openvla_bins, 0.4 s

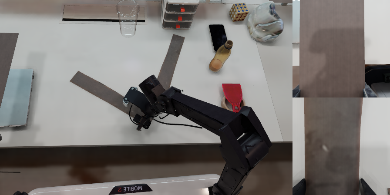R -14 61 903, -37 24 90, 48 -78 40, 57. L -463 104 670, -10 -4 99, 100 1 10, 64. Camera 859, 7 -41 -91

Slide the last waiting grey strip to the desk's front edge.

159 166 113 131 102 67 161 128 128 128 128 128 128 147
